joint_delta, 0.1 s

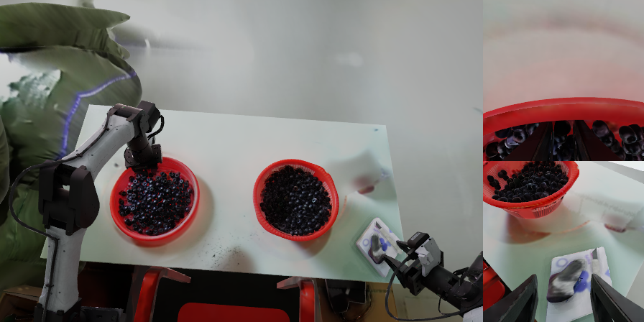R joints -37 55 31 -49 -52 -71, 212 -384 129, 61 52 -60, 66 -75 2, 51. L joints -12 142 120 -77 3 -27, 426 287 17, -18 -2 -98, 26 -96 -2, 21. Camera 58 -12 909, 43 2 -90, 7 -100 1

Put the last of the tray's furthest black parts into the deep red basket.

R540492553475567569501 L504491478508512496499
